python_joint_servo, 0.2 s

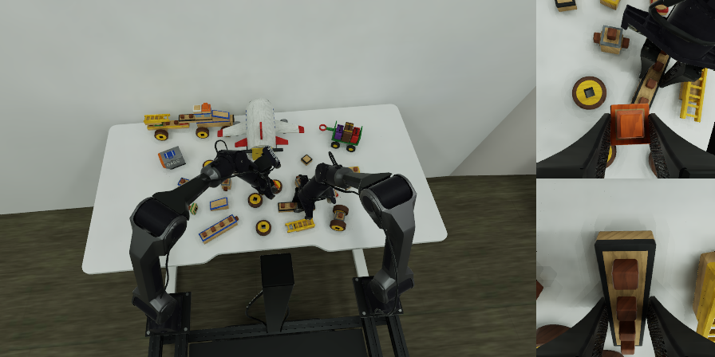R joints 22 114 -59 34 36 86, 307 -108 17, 1 35 -94, -100 2 -1, 32. L joints -37 111 -83 -25 46 42, 331 -18 125, 9 -47 -88, -91 -41 13, 31. Camera -145 19 1007, 50 -3 -87, -7 -100 -1
right.servo_j([0.382, 1.993, -1.024, 0.597, 0.624, 1.497])
right.gripper.move(0.032)
left.servo_j([-0.640, 1.942, -1.440, -0.434, 0.800, 0.737])
left.gripper.move(0.031)

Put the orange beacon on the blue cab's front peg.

right.servo_j([0.374, 1.965, -1.031, 0.560, 0.655, 1.550])
right.gripper.move(0.044)
left.servo_j([-0.624, 1.925, -1.435, -0.324, 0.833, 0.474])
left.gripper.move(0.000)
